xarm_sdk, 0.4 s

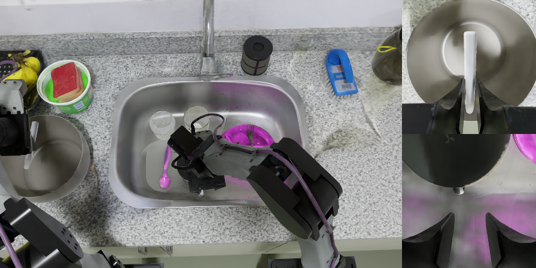R 238 14 117, 15 0 -99, 11 -99 2, 43. L 298 426 316, 46 0 -89, -1 -100 -1, 13. Camera -4 37 1024, 41 -1 -91, -3 -100 0
right.set_servo_cartesian([238.4, 14.3, 117.3, 179.0, -8.8, 6.7])
right.set_gripper_position(416)
left.set_servo_cartesian([297.7, 425.7, 316.3, -179.3, -27.6, -1.0])
left.set_gripper_position(127)

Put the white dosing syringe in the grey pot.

right.set_servo_cartesian([237.3, 25.9, 108.7, 179.2, -7.9, 6.6])
right.set_gripper_position(410)
left.set_servo_cartesian([294.3, 438.2, 315.0, -180.3, -27.3, -0.9])
left.set_gripper_position(0)
